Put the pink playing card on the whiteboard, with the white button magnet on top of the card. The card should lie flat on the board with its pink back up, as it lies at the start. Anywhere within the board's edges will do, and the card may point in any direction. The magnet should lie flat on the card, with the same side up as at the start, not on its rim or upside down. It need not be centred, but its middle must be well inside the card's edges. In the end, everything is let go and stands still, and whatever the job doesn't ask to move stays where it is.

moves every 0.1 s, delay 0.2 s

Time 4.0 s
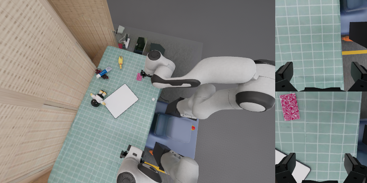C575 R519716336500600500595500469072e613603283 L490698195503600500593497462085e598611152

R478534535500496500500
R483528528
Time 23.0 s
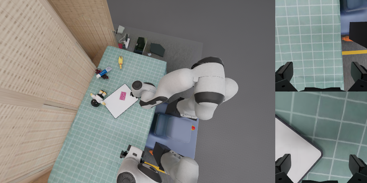C575 R501758304502600498598497481085e576610288 L490698195503600500593497462085e598611152

R535498500502499503500
R536499500502499503500
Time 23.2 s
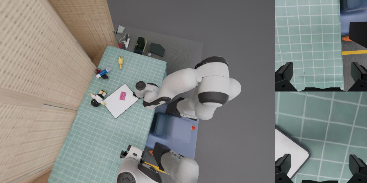C575 R506758303503600498598497481085e578609288 L490698195503600500593497462085e598611152

R542501499502499503500
R532500500502499503500
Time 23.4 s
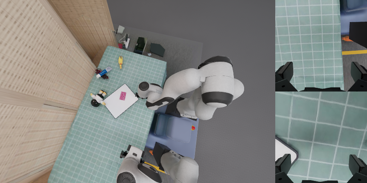C575 R513759302503600498598497481085e582608287 L490698195503600500593497462085e598611152

R531503500502499503500
R528504500502499503500
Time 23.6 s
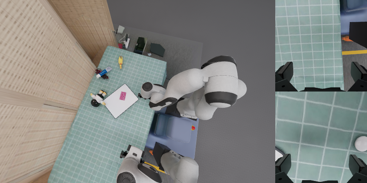C575 R519760301503600498598497481085e585607287 L490698195503600500593497462085e598611152

R527505501502499503500
R525505501502499503500
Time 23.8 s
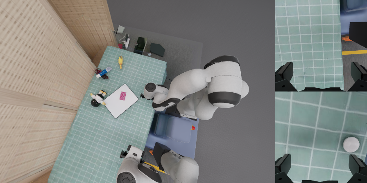C575 R524761301503600498598497481085e587606287 L490698195503600500593497462085e598611152

R520504502502499504500
R511501503502499504500
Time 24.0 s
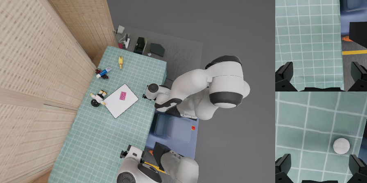C575 R529762300503600498598497481085e588606287 L490698195503600500593497462085e598611152

R506502503502499503500
R502503503502499503500
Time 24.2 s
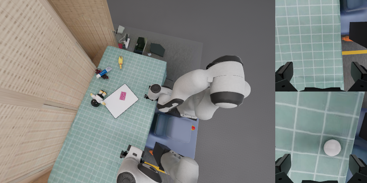C575 R532763300503600499598497481085e589605287 L490698195503600500593497462085e598611152

R501505504502500503500
R501507504501500503500
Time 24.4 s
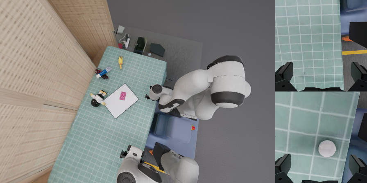C575 R533763300503600499598497482085e589605287 L490698195503600500593497462085e598611152

R501508504
R501510504
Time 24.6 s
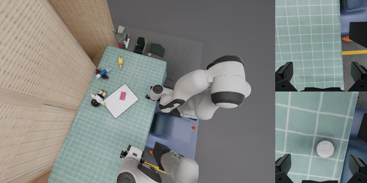C575 R534764299502600499598498482085e589605287 L490698195503600500593497462085e598611152

R499510503
R497509502
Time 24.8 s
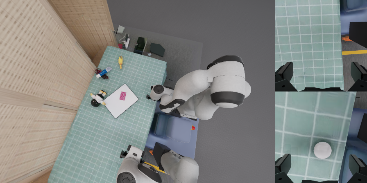C575 R535764300502600499598498482085e588605287 L490698195503600500593497462085e598611152

R495507502
R494506502
